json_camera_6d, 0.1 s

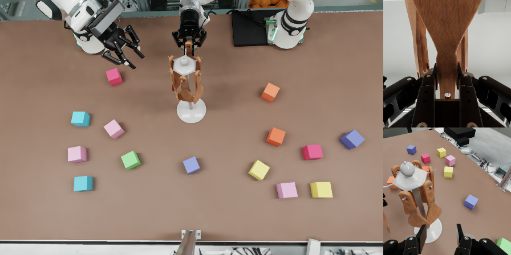R -186 -226 776, 62 58 53, -51 81 -29, 49. L -9 -286 868, -1 95 -31, 100 -1 -6, 27. Camera 1079, -3 -31 -95
{"right": {"position": [-0.186, -0.226, 0.776], "rotation": [0.594, 0.093, -0.799, -0.515, 0.808, -0.288], "gripper": 0.049}, "left": {"position": [-0.009, -0.286, 0.868], "rotation": [0.058, 0.310, 0.949, 0.998, -0.006, -0.059], "gripper": 0.027}}

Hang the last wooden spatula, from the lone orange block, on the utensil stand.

{"right": {"position": [-0.187, -0.226, 0.776], "rotation": [0.593, 0.093, -0.800, -0.515, 0.808, -0.288], "gripper": 0.048}, "left": {"position": [-0.016, -0.288, 0.862], "rotation": [0.040, 0.310, 0.950, 0.997, 0.047, -0.058], "gripper": 0.000}}
